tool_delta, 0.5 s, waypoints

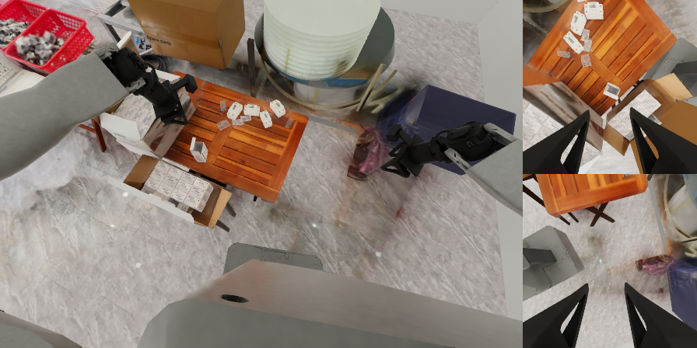R 398 600 271, -28 94 21, 61 0 79, 55. L -255 557 414, 25 96 10, 37 0 -93, 59. Base. Head 9 69. Camera 873, 0 93 36, 100 0 0

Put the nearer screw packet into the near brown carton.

R500500500500500500501 L500500500500500500501 B525499500 E500500
